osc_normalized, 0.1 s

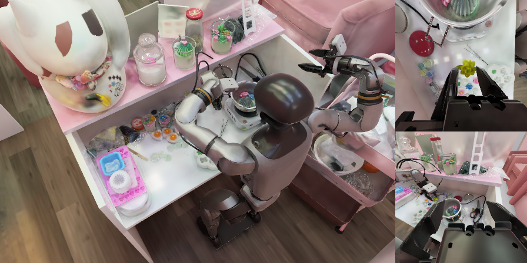R 165 -280 331, 88 36 -31, 36 -93 -5, 82. L 285 -11 139, 0 -27 -96, -98 22 -6, 32. Camera -235 423 1005, 45 -30 -84, -55 -84 1

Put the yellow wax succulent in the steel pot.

[0.000, 0.000, 0.000, 0.000, 0.000, 0.000, -1.00, -0.012, -0.092, 0.056, -0.031, -0.012, -0.015, 1.00]
